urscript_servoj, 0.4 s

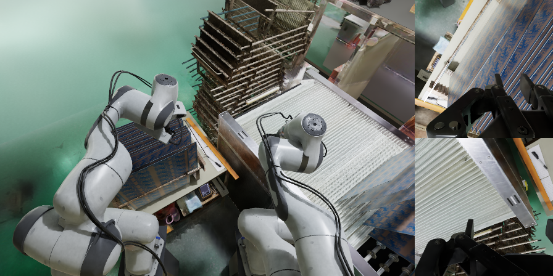R joints -5 -62 -8 -162 -4 126 -9, 342 -332 566, 45 0 -90, 1 100 1, 88. L joints -7 -33 -14 -135 6 100 5, 358 181 565, 2 25 -97, 43 87 23, 29. Camera -195 -34 1362, 57 0 -82, 0 -100 0
servoj([-0.0851, -1.0874, -0.1341, -2.8217, -0.0660, 2.2021, -0.1552]) # right
rq_move(0) # right
servoj([-0.1186, -0.5687, -0.2365, -2.3625, 0.1102, 1.7478, 0.0836]) # left
rq_move(171) # left

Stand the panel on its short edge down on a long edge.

servoj([-0.1583, -0.2265, -0.3833, -2.0577, 0.1857, 1.4883, 0.0620]) # left
rq_move(174) # left
